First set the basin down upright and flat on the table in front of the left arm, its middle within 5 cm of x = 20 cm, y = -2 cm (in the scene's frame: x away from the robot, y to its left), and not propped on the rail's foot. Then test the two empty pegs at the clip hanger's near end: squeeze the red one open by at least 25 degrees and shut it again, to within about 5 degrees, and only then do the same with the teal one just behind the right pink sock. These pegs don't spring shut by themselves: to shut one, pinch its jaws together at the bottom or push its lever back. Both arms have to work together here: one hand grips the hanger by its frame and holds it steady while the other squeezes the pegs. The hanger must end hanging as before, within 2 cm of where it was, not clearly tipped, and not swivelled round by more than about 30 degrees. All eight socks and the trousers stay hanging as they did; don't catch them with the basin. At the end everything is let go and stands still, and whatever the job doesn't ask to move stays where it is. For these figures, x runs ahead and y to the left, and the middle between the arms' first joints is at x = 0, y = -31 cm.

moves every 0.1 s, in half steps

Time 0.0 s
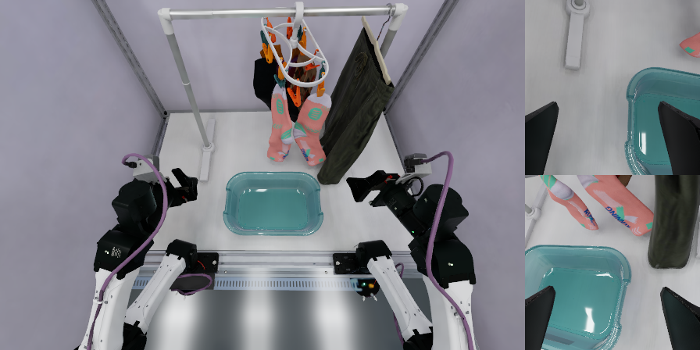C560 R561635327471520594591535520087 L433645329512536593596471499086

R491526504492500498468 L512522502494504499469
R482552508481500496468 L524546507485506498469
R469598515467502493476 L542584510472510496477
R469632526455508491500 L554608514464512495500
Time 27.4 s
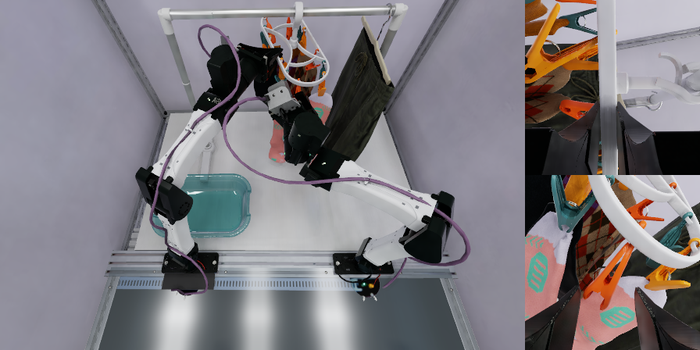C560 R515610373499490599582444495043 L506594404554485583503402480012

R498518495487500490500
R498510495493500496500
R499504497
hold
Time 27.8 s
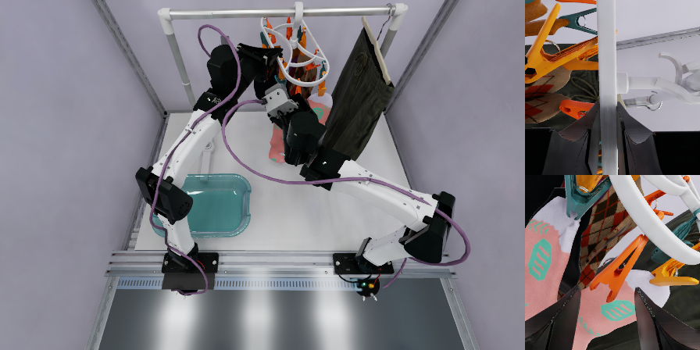C560 R515613373498494600580440498043 L506594404554485583503402480012

hold
R499496497
R499496497
hold
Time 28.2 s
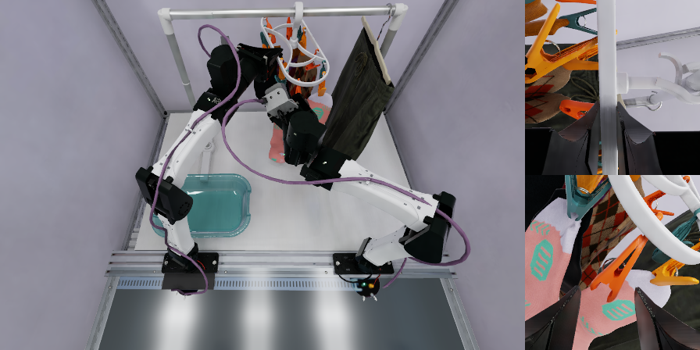C560 R515612373498494600580441499043 L506594404554485583503402480012

hold
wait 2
R503496499
R504494500
R504494500502500501466
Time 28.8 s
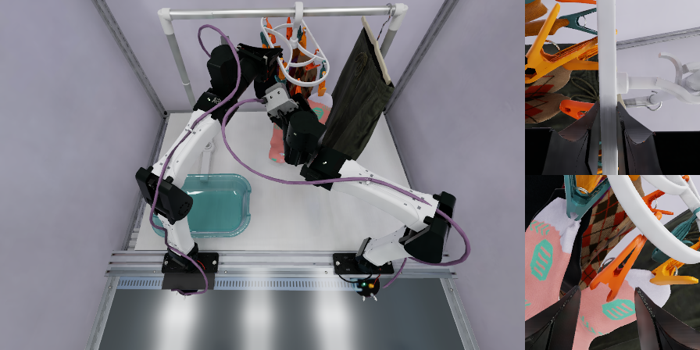C560 R515612373498495600581441498039 L506594404554485583503402480012

R504496500502500501466
R503496499500500500475
R504494500502500504487
R497488501503496506494
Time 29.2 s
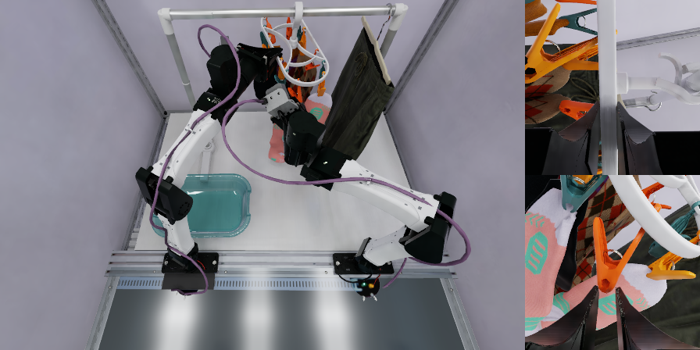C560 R516613372500496600579439498013 L506594404554485583503402480012

R496490502504496505500
R496490502504496505500
R496490502504496505500
R497492501504496505506
R498496499504496505500
R497496498504496505528
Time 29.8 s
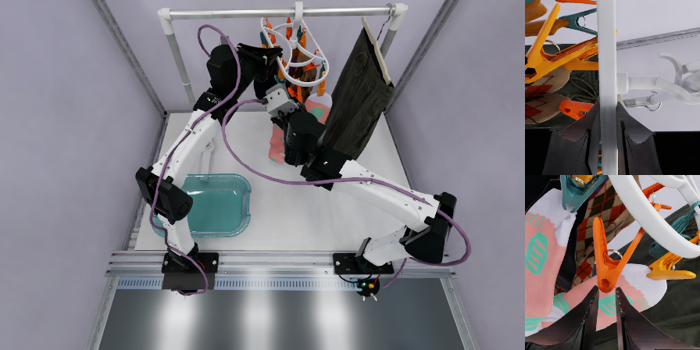C560 R516613372499495600580440498016 L506594404554485583503402480012

R498496499504496505528
R500500500502500501522
R503518502496504495500
R502534504491506488500
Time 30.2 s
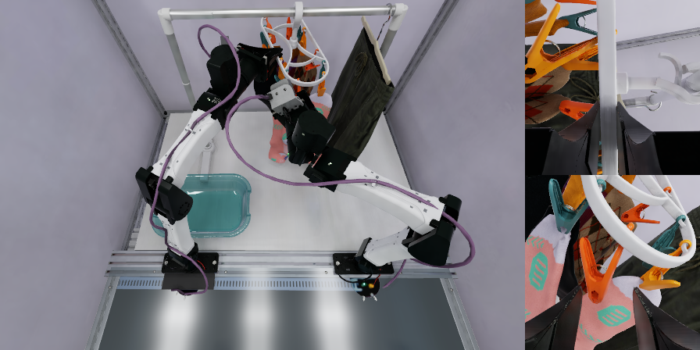C560 R515607371496490599584446498040 L506594404554485583503402480012

R502538505489506487500
R502538505489506487500
R497534494491506488500
R489528482493506489500
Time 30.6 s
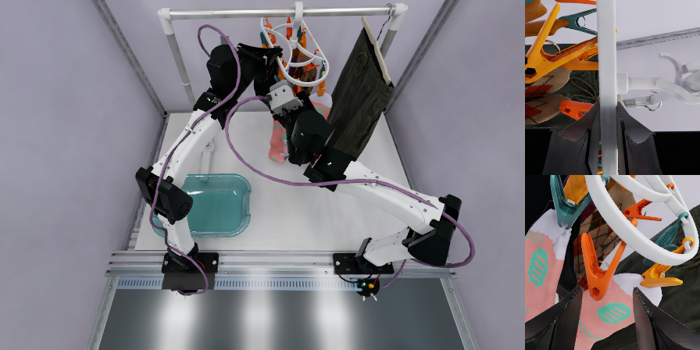C560 R516609371497491600583445498040 L506594404554485583503402480012

R487516470493504492500
R484504459495502493500
R490504469495502493500
R499500481497504494500
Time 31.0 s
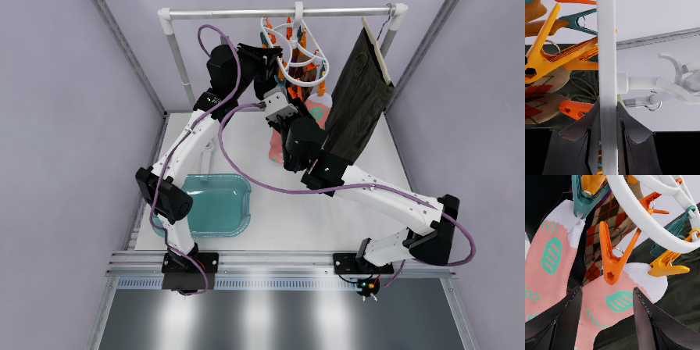C560 R513610367496493600582443499040 L506594404554485583503402480012

R508498491498504495500
R507496492
R504494493
R504494493
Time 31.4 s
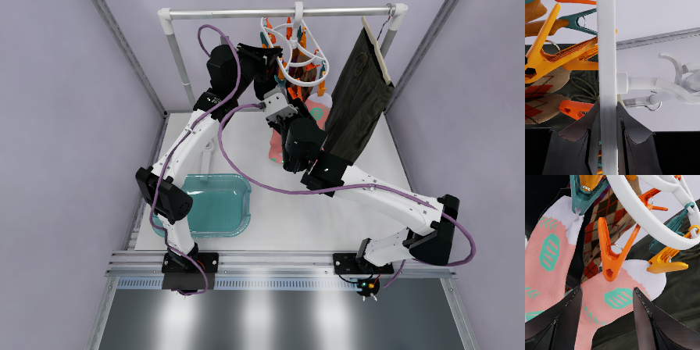C560 R513610367498494600582443498040 L506594404554485583503402480012

R504494493
R503494495
R502494497
R504492498
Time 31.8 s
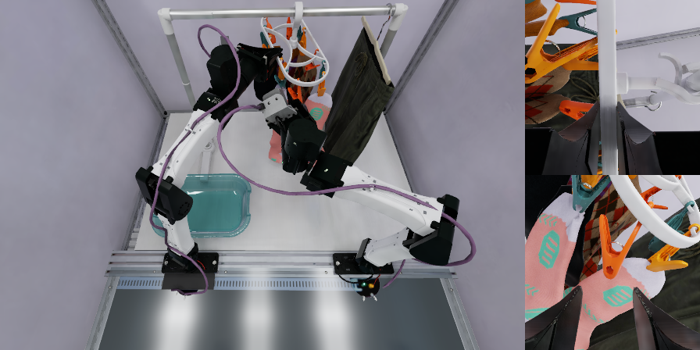C560 R513611366498494600581441498040 L506594404554485583503402480012

R504492498
R503492499
R501494498
R500496500
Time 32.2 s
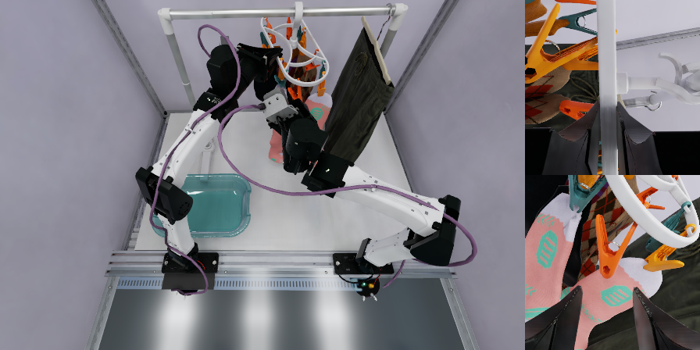C560 R514610366498494600581441498040 L506594404554485583503402480012

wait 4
R508500498503492506492 L499502502500502500490
R517502494509486512492 L499500502500504500490
R530506487515476522494 L500500504500510500490
R538514485523468529500 L504500505500514500490
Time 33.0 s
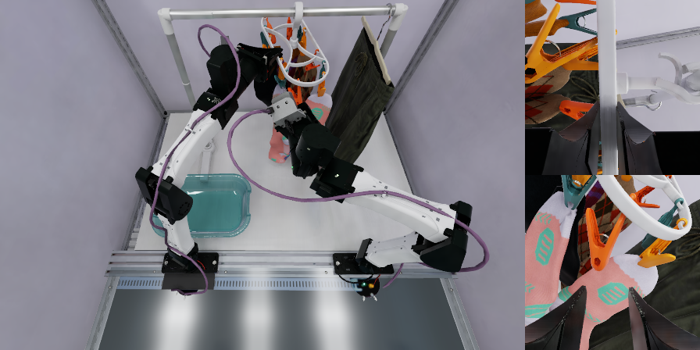C560 R517609363492490599583445501033 L506594404555485582503402480012

R535512490524462534500 L503500506500520500490
R527508492525458537500 L504500509500524500490
R515502502520454537500 L504500509500526500490
R508502507517450535500 L506500510498528499490
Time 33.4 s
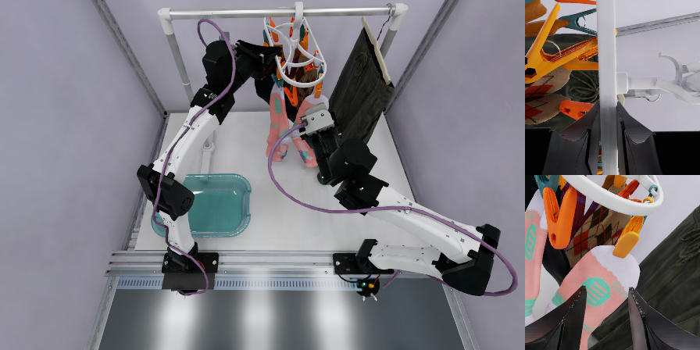C560 R527609360480478596590457509033 L506594405563485577502402479012

R503502515510448531500 L506500510498528499490
R499508518504446525500 L505502512497530498490
R496510519499442522500 L505502512497530498490
R494518515496440519500 L503502511495530497490
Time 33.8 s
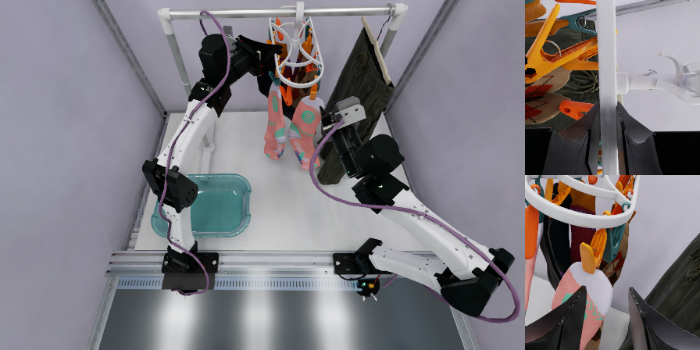C560 R535604362468468589592469522033 L506594407572485567500402478012

R491528516492436514500 L503502511496528495490
R486534513490434510500 L503502511495526497490
R475532520487430507500 L501502510495524497490
R465528526487428502500 L501500510495524497490
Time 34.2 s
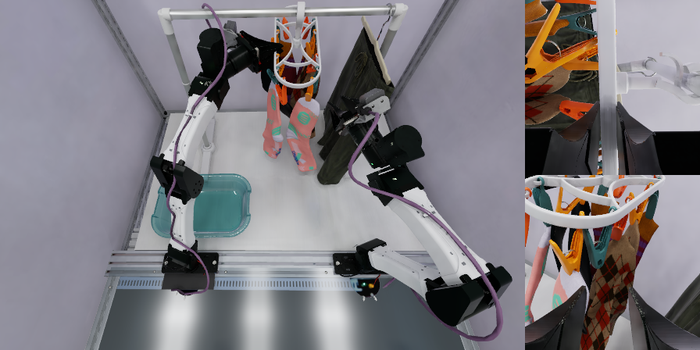C560 R540604365450467580586474543033 L507594409580485557497402478012

R452520540489426496500 L500502509493520496490
R449498545491426492500 L498502508493518496490
R454492541493432492500 L497502505491512495490
R465488529496440491500 L495502504493506496490
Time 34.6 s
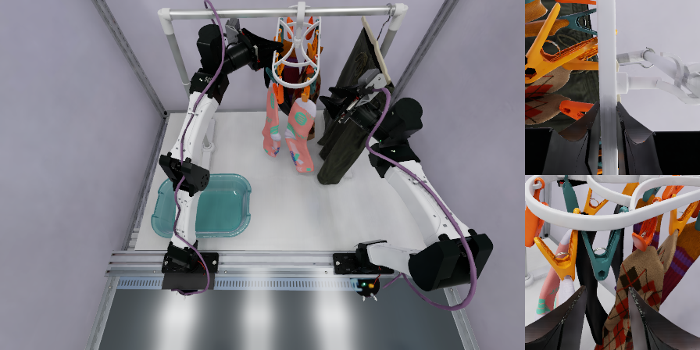C560 R536605374427474564569475568033 L508594410585484550495402478012

R477492508498456495500 L494500503493502496490
R485500498499472497500 L493502505493500496490
R491510495498484499500 L493500505495500497490
R497510501497492501500 L493500505495500497490
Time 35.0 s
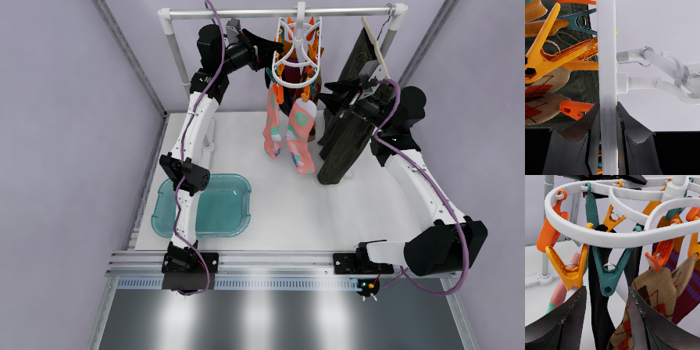C560 R534603373419475553558472577033 L508594410585485550494402480012

R502512505496496502500 L493500505
R504512509 L494500506
R505512512 L493500508
R505516512 L493500508
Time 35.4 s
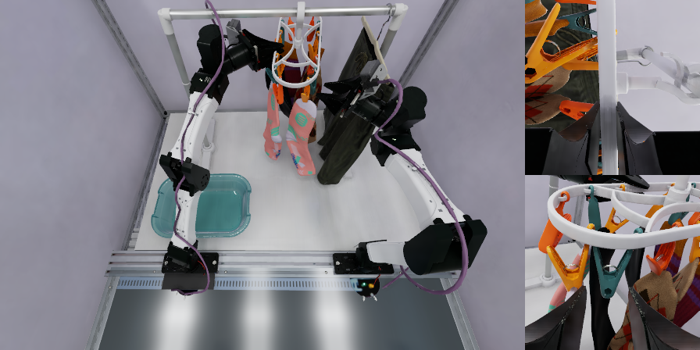C560 R534603373418474551557472578033 L508594409586485549493402482012

R504516509 L493500508
R502512504 L494498506
R502508501 L496498507
R501510503 L497500505
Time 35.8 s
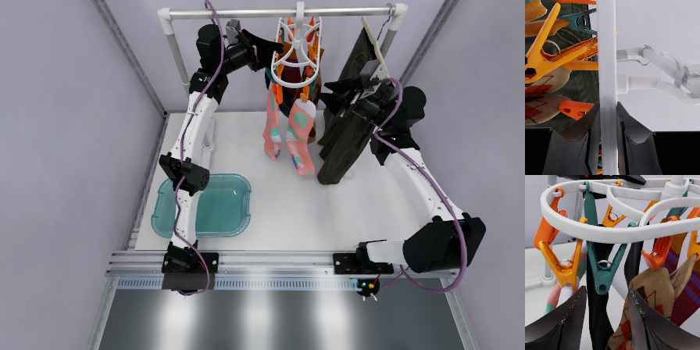C560 R534603374418474551557473578033 L508594409586485549493402482012

R499510502 L497498505
R500508500 L497498505
R500504500 L497498505
L498498503
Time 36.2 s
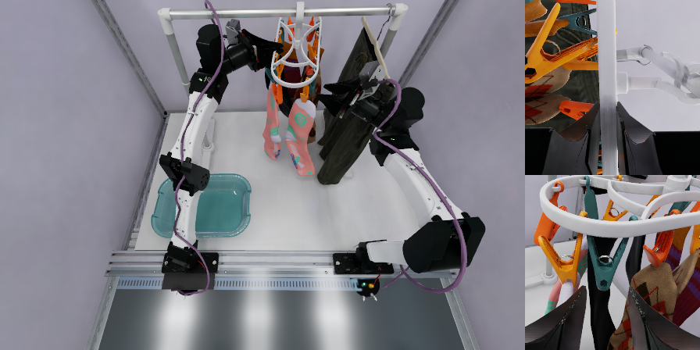C560 R534604374418475552557474578033 L508594409586485549493402482012

L498498503
L498500503
L498500503
L498500503
hold
L498500503
hold
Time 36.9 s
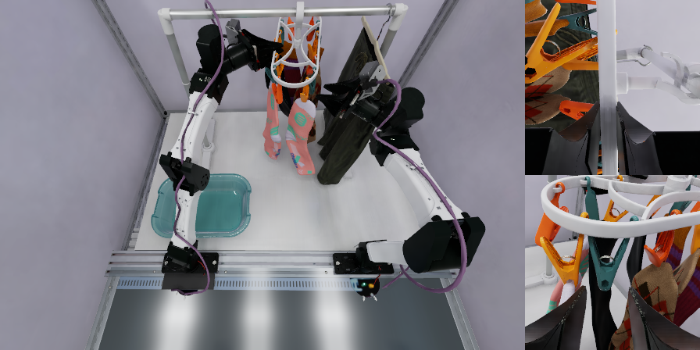C560 R534604374418475552557474578033 L508594410586484549493402481012

hold
hold
hold
hold
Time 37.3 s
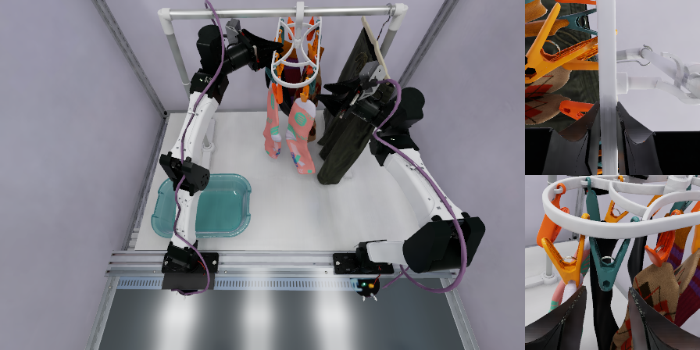C560 R534604374418475552557474578033 L508594410586484549492402480012

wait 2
R496500502500502496500
R491500504501506494500
R482500511501506494500
R478494515503506495500
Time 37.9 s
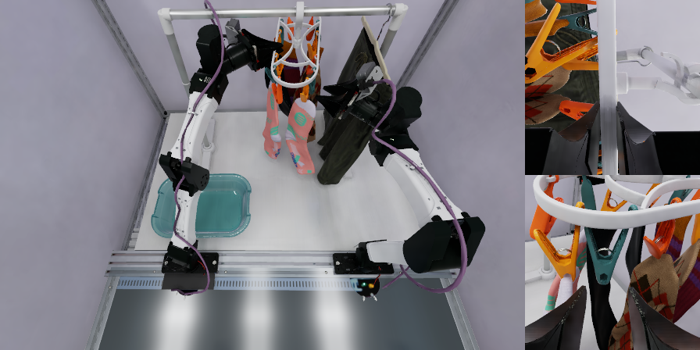C560 R533607375419478554558475577033 L507594410586484549493402481012

R470484517507504499500
R471482523507504504500
R477478524506506517500
R482468520508510530500
